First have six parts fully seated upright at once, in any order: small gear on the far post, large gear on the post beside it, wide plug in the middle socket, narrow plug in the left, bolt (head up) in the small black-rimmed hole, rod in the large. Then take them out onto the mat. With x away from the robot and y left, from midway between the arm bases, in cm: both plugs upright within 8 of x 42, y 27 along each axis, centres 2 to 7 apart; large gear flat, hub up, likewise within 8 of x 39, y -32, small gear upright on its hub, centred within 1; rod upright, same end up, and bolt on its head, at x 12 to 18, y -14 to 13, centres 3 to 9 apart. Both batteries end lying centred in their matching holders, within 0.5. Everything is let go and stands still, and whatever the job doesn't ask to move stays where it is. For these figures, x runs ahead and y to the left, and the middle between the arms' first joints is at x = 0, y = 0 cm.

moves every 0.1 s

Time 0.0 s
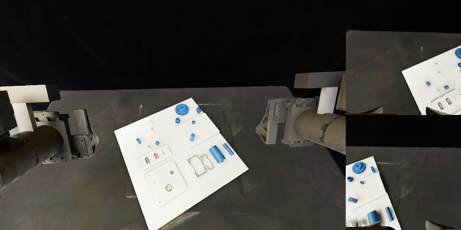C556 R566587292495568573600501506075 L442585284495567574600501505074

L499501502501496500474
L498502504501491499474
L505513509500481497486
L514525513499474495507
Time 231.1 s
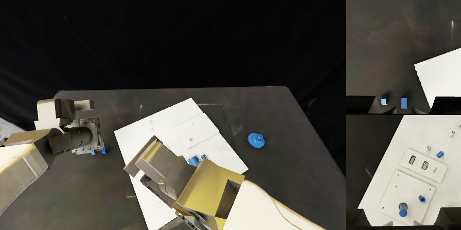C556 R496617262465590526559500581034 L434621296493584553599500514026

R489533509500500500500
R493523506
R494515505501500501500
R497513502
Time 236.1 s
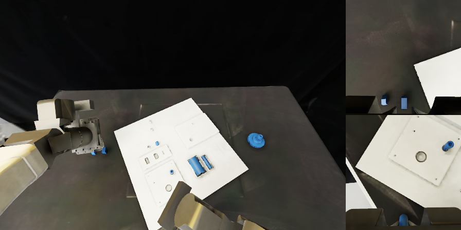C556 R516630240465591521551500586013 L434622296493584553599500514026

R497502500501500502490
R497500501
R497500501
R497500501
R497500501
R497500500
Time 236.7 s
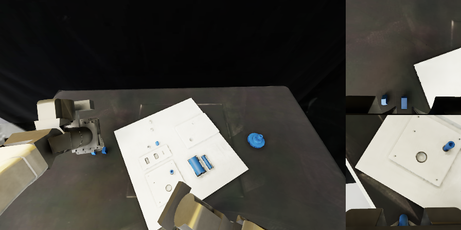C556 R515630240465591521551500586013 L434622296493584553599500514026

hold
hold
hold
hold
hold
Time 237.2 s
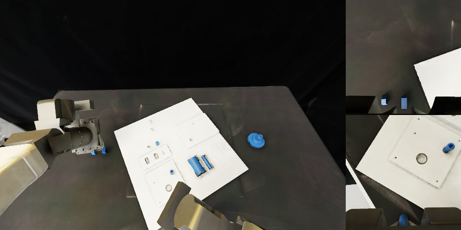C556 R515630240464591522551500586013 L434622296493584553599500514026

R500499500500500500514
R499498500499500500513
R499498500499500500516
R499498500
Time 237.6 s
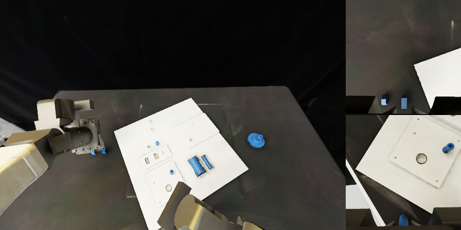C556 R515630240464591522552500586027 L434622296493584553599500514026

R500498501
R500498501
R500498501
R500498501
R504495498499500498500 L503499500501502500505
R507493496498500496500 L507499499502503500505
R507479496498499496500 L523497492503509500500
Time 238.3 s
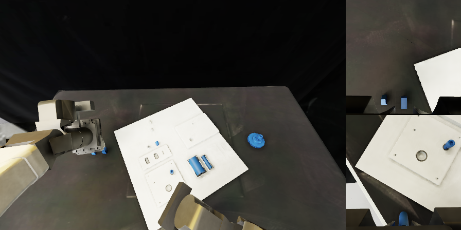C556 R516629240466592521552500586027 L435623296493585553599500513030

R505465497499500497500 L539494485505514499500
R500459499499499501500 L560487476508521499500
R497460500500499504500 L572481471511526498500
R505471500496500507500 L579480469512528498500
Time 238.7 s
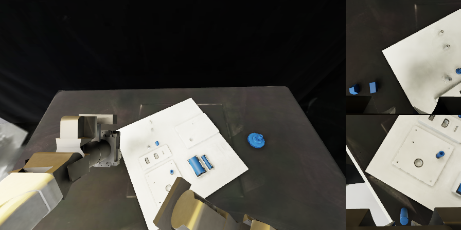C556 R514619240464591520552501586027 L454623286506583556600499491030

R512481501491501510500 L580482467511528498500
R528485510486506515500 L579486467510528498500
R537485515482509519500 L577488466510527498500
R546486518480512521500 L565489470509523498500
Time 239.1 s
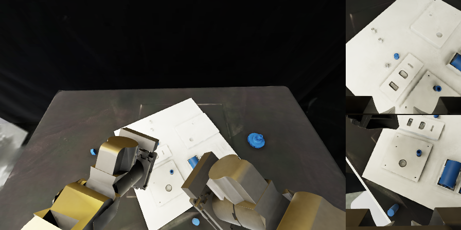C556 R523613248453587516563520575027 L481620273527578556590499457030

R547487516479512522500 L555489474508519497500
R546487515479513523500 L534490486506511498500
R543485517480513525500 L518491493504505498500
R542482523482515525500 L506493500503500499500
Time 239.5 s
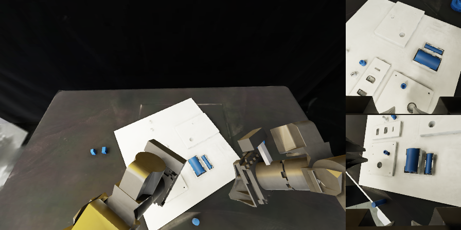C556 R542611258440579511573548549027 L493620267537576553582499443030

R541479528484516525500 L501493502503499499500
R537481527487515521500 L500493502503498499500
R533484525489513518500 L500493502503499499500
R521488516494508512500 L500494501
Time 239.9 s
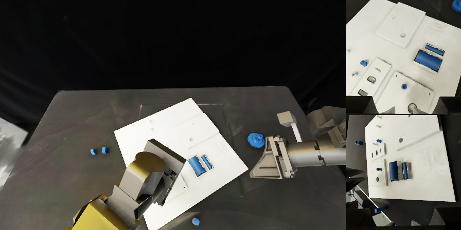C556 R556608269429569514570567525027 L493619267537575554583500444030

R513492511497505508500 L500494501
R503493504500501504500 L500494501
R500494502 L500496500
R500495501
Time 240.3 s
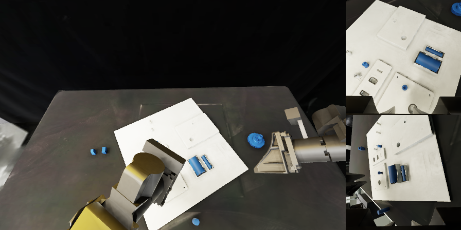C556 R558608270427566515568570521027 L493618268537574556583500444030

R500496502
R500496502
R500496503
R500497502
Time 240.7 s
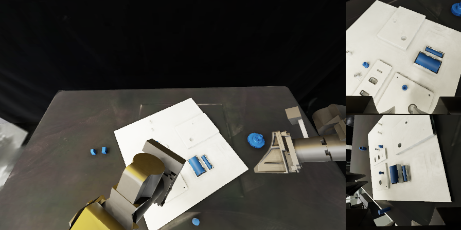C556 R558607271426566515567571522027 L493618268537574556583500445030

R501498502
R501500500
hold
hold
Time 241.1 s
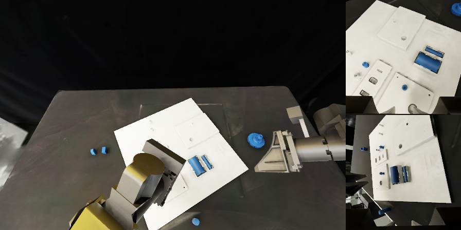C556 R558606271426565515567571523027 L493618268537574556583500445030

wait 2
L504500505501500499500
L507501510502500498500
L513509519
L518519527
L518524526
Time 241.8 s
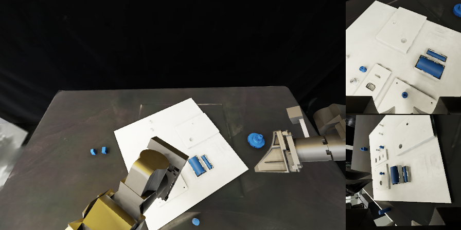C556 R558606271426565515567571523027 L495623271537574556583500445030

L516519524500500500500
L513507519503500498500
L511502516503500497500
L508502512503500498500
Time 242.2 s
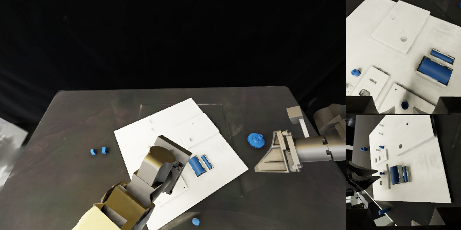C556 R558606271426565515567571523027 L498628275537574556583500445030

L506506508
L503509505
L501510502499500501500
L500510500
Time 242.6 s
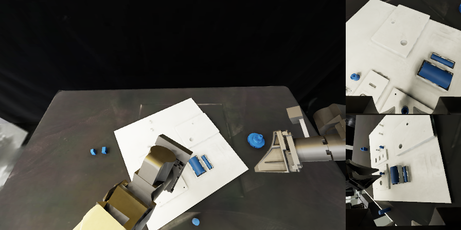C556 R558606271426565515567571523027 L499628276538573557583500445030

L500508500
L500507500
L500507500
L500506500
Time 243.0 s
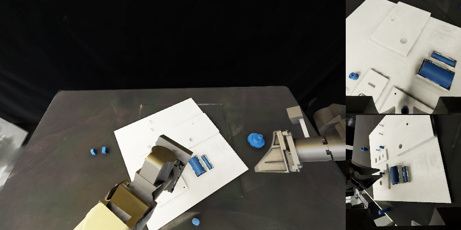C556 R558606271426565515567571523027 L498630276537574556583500445030

L500503500
hold
hold
hold
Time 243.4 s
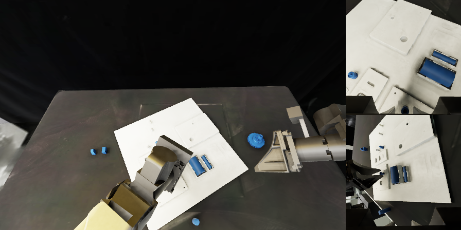C556 R558606271426565515567571523027 L498630276537575556583500445030

L501499501500500499470
L501499501500500499470
L501499501500500499483
L501499501500500499491
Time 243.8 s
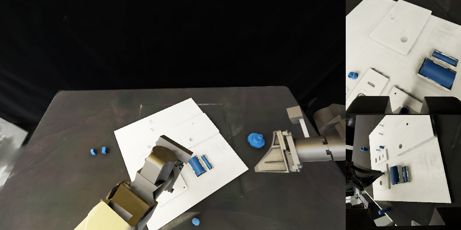C556 R558607271426565515567571523027 L498630276537574556583500445010

L501500500500500500491
L501500500500500500491
L501500501
L501499500
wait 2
L498497497498500501491
L496495493496500502491
L497481493496500501491
L497467492496500501491
R498498502499502502500 L502461494495497494491
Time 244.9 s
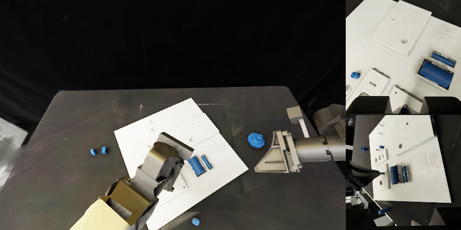C556 R558607271426565515567571523027 L499626276536576554584499446010

R496497503498504503500 L507460496495495488491
R488495505495509508500 L509470495490490479491
R481492507492513512500 L509479493484486473491
R472489509489517516500 L507482494479482468491
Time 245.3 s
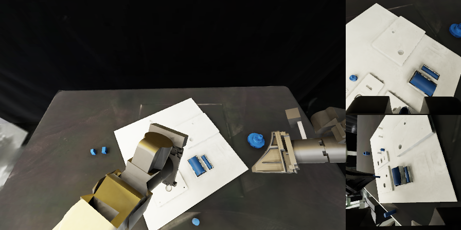C556 R556607271423562517564576511027 L502618276545572553587479455010

R467484512489520519500 L509479495478480464491
R463480512489521520500 L511476497479479462491
R462478513489522521500 L512475498480479461491
R463476515489522522500 L511476498480479460491
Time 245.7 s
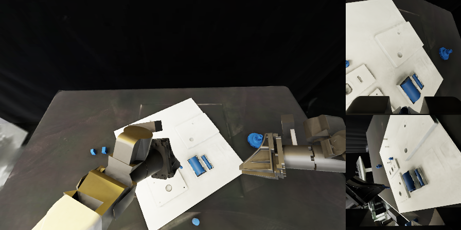C556 R546605271418552525550586486027 L504614277557565550580443484010

R463476517488522523500 L510475499480479460491
R464474517489522523500 L509474500480479460491
R465472517489522523500 L509471502481478459491
R466471514490522523500 L507469503482478459491
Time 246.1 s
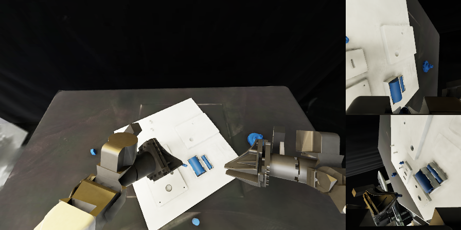C556 R534603270416540536528589464027 L506611277566554552555418516010

R466471513490521523500 L506468504483478459491
R471478510491518518500 L504469505484478460491
R476484508492515515500 L503471505484478461491
R485488506496510509500 L501476502486481467491
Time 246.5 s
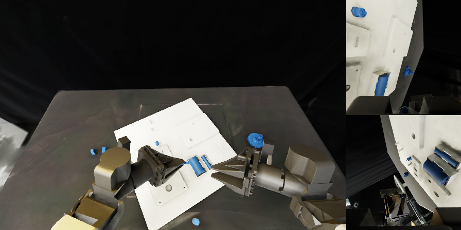C556 R525602269415532542508586450027 L507608277570541558517411542010

R490493503499506505500 L501482501488484473491
R495493504501504502500 L500488500493490483491
R497493504502503501500 L500494498497495491491
R498494503502502500500 L499497499499497496491
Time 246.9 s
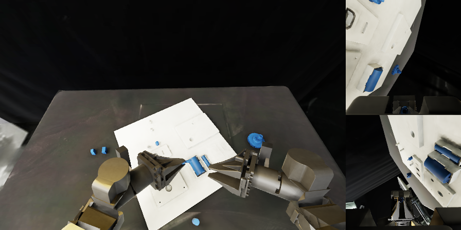C556 R524601269416531545504585448027 L508606277571534562498413550010

R498495502 L498499499
R498495502 L498501498
R498496502 L498502498
R498496502 L498503498
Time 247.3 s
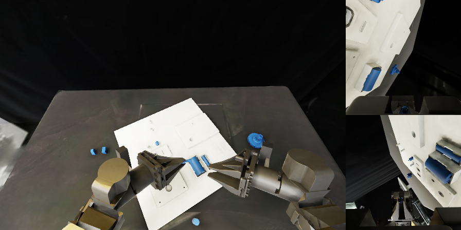C556 R523601269416531545504585448027 L508605277571533562497414550010

R499496502 L498503498
R499497501 L498502498
R500497501
R500498501 L499498500
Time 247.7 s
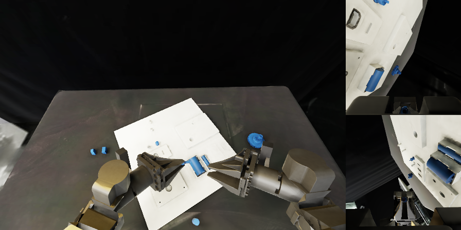C556 R523600269417531546503586449027 L507607276570535563497414551010

L500497500
L500497499
L500497500
hold
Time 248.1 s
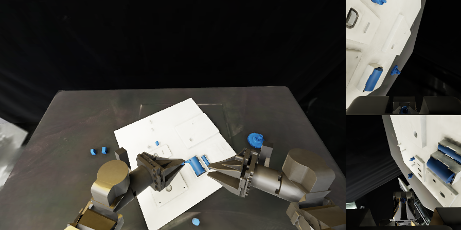C556 R523600269417531546503586449027 L507606276570534563496414550010

hold
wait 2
R498497505502501501500
R496496510504502501500
R486499516504502501500
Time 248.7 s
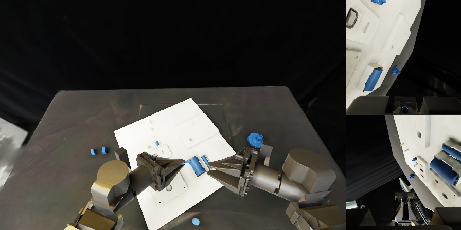C556 R522600270417529547503587451027 L507606276570534563496414550010

R478505520503502501500
R474509519
R477510518501502501500
R483506514501502501500
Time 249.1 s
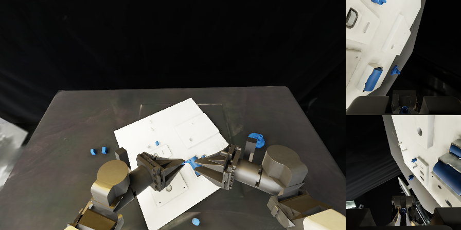C556 R514604274416529545504587451027 L507606276570534563496414550010

R488504512500502501500
R491502509
R492503508
R494504505499500500500
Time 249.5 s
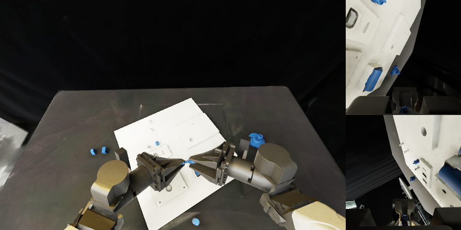C556 R511604276416528546503587452027 L507606276570534563496414550010

R495505503
R497504502
R498504501
R499504501
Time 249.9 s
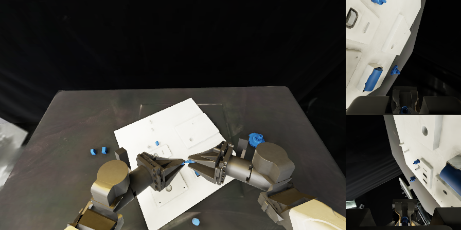C556 R511604276416528546503588452027 L507606276570534563496414550010

R499504501
R499504501
R499504501
R499502501
hold
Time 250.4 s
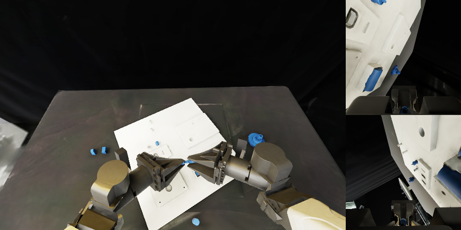C556 R510605277416529546503587451027 L507606276570534563496414550010

hold
hold
R500500500500500500473
R500500500500500500473
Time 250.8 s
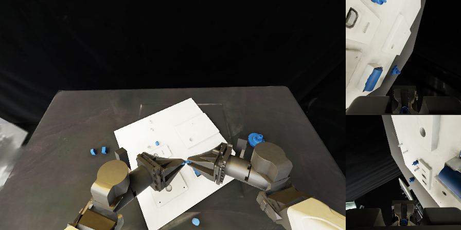C556 R510605277416529546503587451010 L507606276570534563496414550010

R500500500500500500485
R500500499500500500495
R500501499500500500495
R500501499500500500495
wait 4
L500500500500500500514
L500500500500500500513
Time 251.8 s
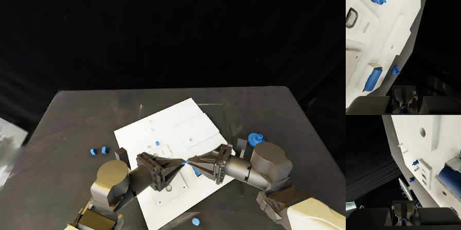C556 R510605277416529546503587451005 L507606276570534563496414550018

L500500500500500500516
hold
R501502499
R501503499
R501503499
R503503498498499499495 L496502496499502501500
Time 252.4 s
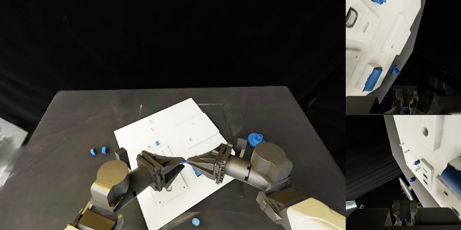C556 R510605277416528546503588452005 L507606276570534563496414550025

R505504496498498499495 L493503492499504501500
R511505495498497499495 L479504487498505501500
R518506493498496498495 L464504485498504502500
R520510490500495494495 L460509482498504507500
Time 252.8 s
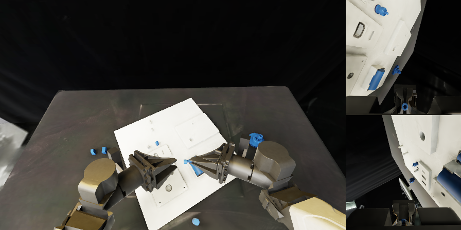C556 R513606277416529546504587451005 L500605276570534562498414550025

R517513485503492491495 L464518479497505513500
R512514475509485484495 L467523477497510524500
R511516469515480479495 L463523478498513532500
R511513466521476474495 L455512486503514539500
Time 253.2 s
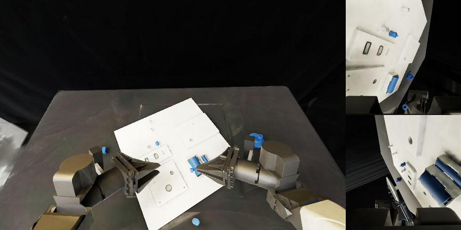C556 R517611272417539540522588459005 L488608274565549559519415550025

R513509466525473472495 L449506488507516544500
R514508467527472471495 L446507489507515547500
R515509468527472469495 L442509491506514549500
R516512470526473468495 L440510493506512549500
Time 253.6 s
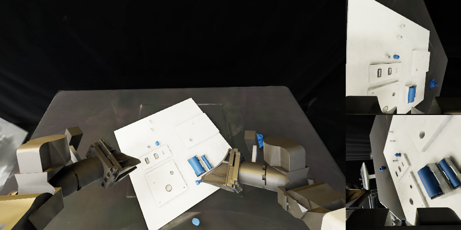C556 R520612264420551531552585492005 L472605275547566559559427535025

R517512471526474467495 L438508496506511550500
R519511473527475467495 L437507498506511550500
R520509475528476466495 L436504500506510550500
R521508477528477466495 L437501502507509549500
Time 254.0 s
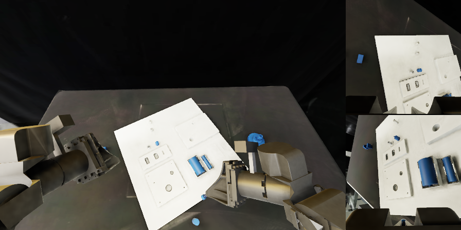C556 R523615256430566527572563529005 L456604277521576562589459520025

R521506480528478466495 L438498503507509548500
R522505483528479466495 L448496502506507540500
R522504485528480467495 L456492502507506534500
R517503487528481471495 L471491502506503522500
